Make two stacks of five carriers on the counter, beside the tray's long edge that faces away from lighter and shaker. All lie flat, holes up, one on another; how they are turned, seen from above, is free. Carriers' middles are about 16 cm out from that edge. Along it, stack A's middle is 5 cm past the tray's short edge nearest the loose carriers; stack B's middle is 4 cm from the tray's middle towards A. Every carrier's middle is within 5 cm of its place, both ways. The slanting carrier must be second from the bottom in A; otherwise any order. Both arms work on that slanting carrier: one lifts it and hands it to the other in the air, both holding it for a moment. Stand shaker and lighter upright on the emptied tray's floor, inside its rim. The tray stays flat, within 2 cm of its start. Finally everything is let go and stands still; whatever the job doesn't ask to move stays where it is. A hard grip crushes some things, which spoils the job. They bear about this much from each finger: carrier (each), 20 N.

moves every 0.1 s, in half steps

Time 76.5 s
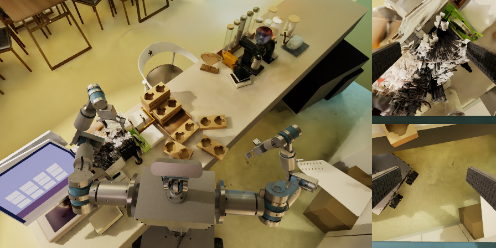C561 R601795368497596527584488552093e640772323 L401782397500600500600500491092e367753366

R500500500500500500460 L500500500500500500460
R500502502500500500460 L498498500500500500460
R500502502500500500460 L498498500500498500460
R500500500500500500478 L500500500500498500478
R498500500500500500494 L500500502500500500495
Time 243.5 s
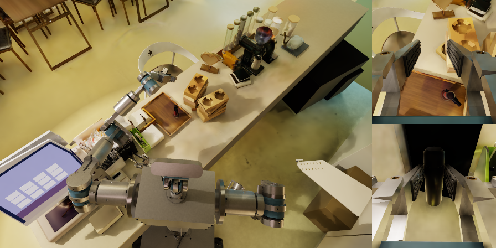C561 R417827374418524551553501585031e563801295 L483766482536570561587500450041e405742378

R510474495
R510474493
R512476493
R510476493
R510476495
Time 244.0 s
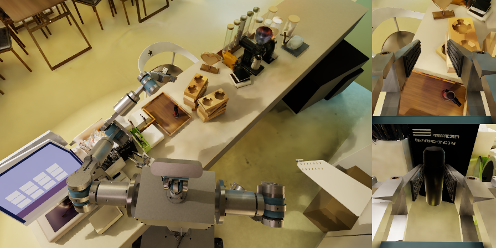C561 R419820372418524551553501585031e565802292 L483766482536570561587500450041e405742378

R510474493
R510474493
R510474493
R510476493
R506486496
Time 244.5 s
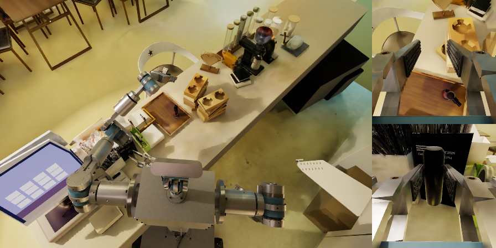C561 R422814370418524552553501585031e566802290 L483766482536570561587500450041e405742378

hold
hold
hold
hold
hold
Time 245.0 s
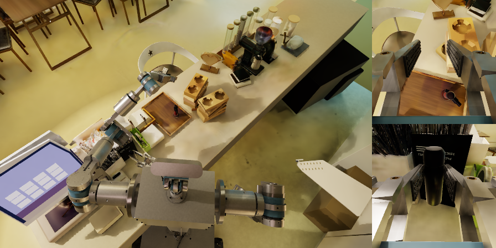C561 R422813370418524552553501585031e567803290 L483766482536570561587500450041e405742378

hold
R512498503e508502499
R543490509498504502500e527508488
R581480516496508502500e548512470
R611474516496510500500e565512453
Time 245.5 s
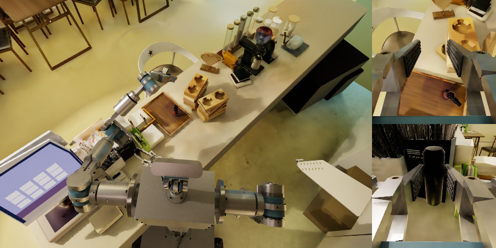C561 R434810373419524554556502583031e574804286 L483766482536570561587500450041e405742378

R629470511498512500500e574510445
R633466502502510500500e580506442
R622468493502508498500e574500445
R595472489502506496500e559496456
R557482490e536496471
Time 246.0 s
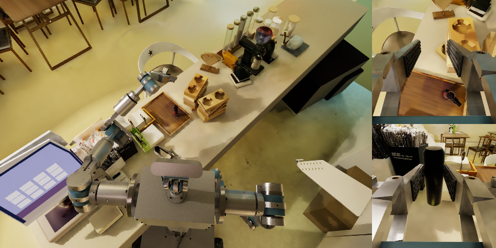C561 R463801372424524560562500578031e590805273 L483766482536570561587499450041e405742378

R524494494e515498489
R504502500
hold
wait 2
R501502508e500500504
R501510536502504500500e491502513
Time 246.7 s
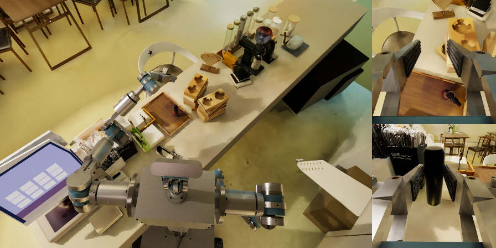C561 R465801373424524561563500578031e591805273 L483766482536570561587499450041e405742378

R503520572504508500500e478502528
R503522602504510500500e467502540
R507526624502514502500e456502551
R508528638502516502500e450498558
R510530644502518502500e444494564
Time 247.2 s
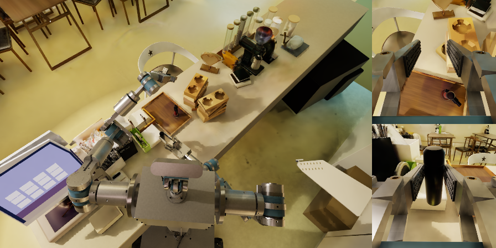C561 R467810404432523570572498570031e581805285 L483766482536570561587499450041e405742378

R510528644500518504500e443488566
R510530634500516502500e442484564
R509528622498516502500e444480560
R505528604496516502500e448478556
R502526584496514502500e453478547
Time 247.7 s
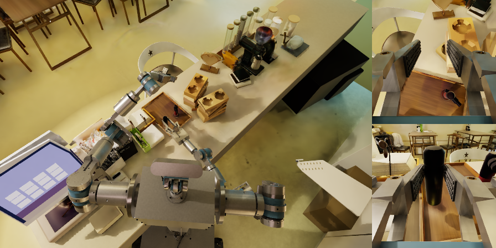C561 R470819436444523579581500558031e568800300 L483766482536570561587499450041e405742378

R499522564498510500500e463480537
R497514544498506500500e472484528
R498506524e483490515
R499504508e494496504
hold
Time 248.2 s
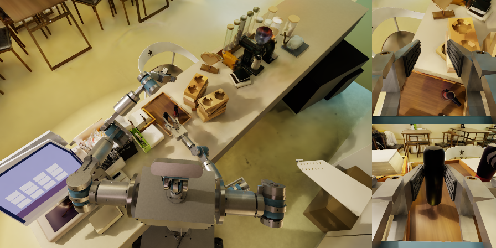C561 R470823444447525581584500555031e562797306 L483766482536570561587499450041e405742378

hold
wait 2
R500512500500502502500
R500524500
R500518500
R502506502
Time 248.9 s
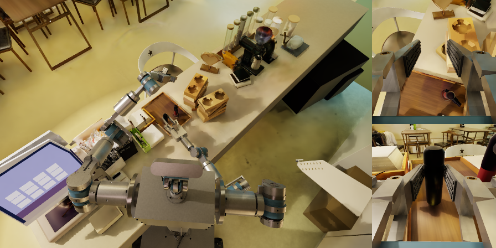C561 R469826443447524581584501554031e563797307 L483766482536570561587499450041e405742378

R500506500
R500506500
R500504500
R500502500500502500523
R500502500500502500523
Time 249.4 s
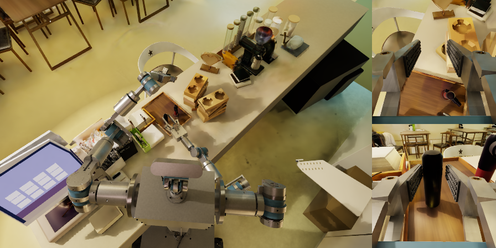C561 R470826444448523582585501553044e564797307 L483766482536570561587499450041e405742378

R500500500500500500516
hold
hold
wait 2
R505494492
R511486483
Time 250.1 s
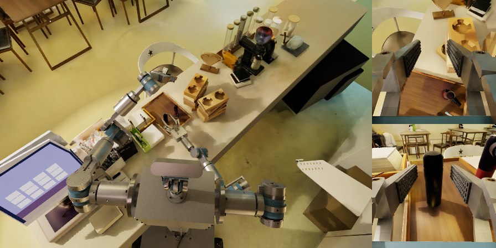C561 R470825443447523582584502554052e563798305 L483766482536570561587499450041e405742378

R513484481
R513486481
R509490485
R509490483
R511486481
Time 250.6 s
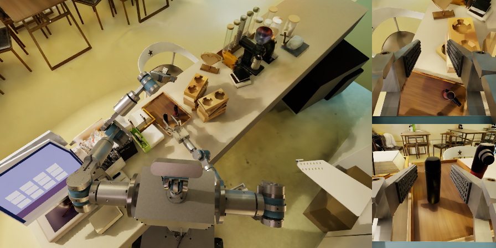C561 R473821438448524582584501554052e562799298 L483766482536570561587499450041e405742378

R513486481
R513486481e509506479
R511488485e511506487
R508496493
hold
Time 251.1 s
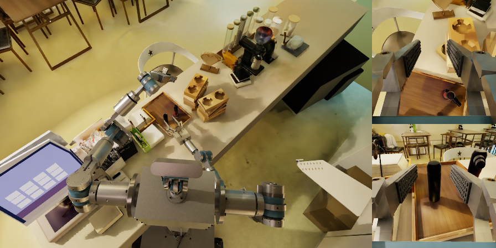C561 R475818435447523582584502554052e563800293 L483766482536570561587499450041e405742378

hold
hold
R501492492e499500490
R508472469500498502500e498504466
R520450444e500506438
R537438431e500504422
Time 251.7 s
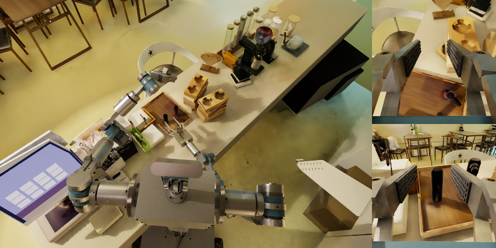C561 R478810427446522581584503555052e563801285 L483766482536570561587499450041e405742378

R551438430e498500418
R552450440500502498500e499496428
R537470461e501496454
R515492483e501498482
R502500496
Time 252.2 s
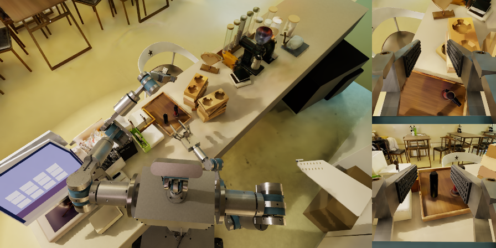C561 R487800417447523582584502554052e563801272 L483766482536570561587499450041e405742378

hold
hold
hold
hold
hold
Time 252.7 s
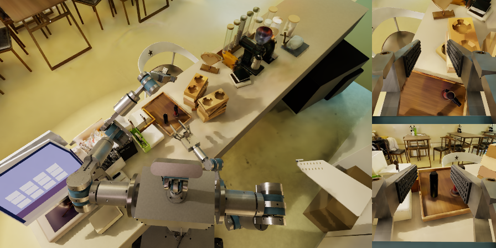C561 R487800417447523582584502554052e563801272 L483766482536570561587499450041e405742378

hold
hold
hold
hold
hold
